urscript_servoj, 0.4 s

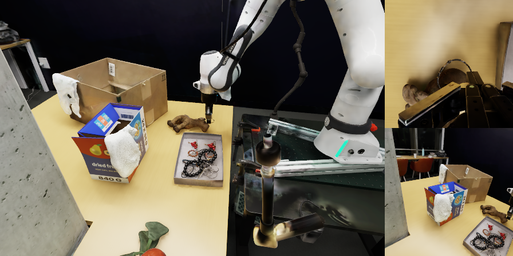R joints -24 36 4 -123 -5 157 -20, 514 -178 79, -4 2 -100, -8 100 2, 3. Camera 404 752 683, 17 -80 -57, -98 -21 0
servoj([-0.4109, 0.6330, 0.0625, -2.1429, -0.0935, 2.7385, -0.3520])
rq_move(246)

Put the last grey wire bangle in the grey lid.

servoj([-0.3058, 0.5347, 0.0570, -2.2886, -0.1018, 2.8209, -0.2378])
rq_move(254)
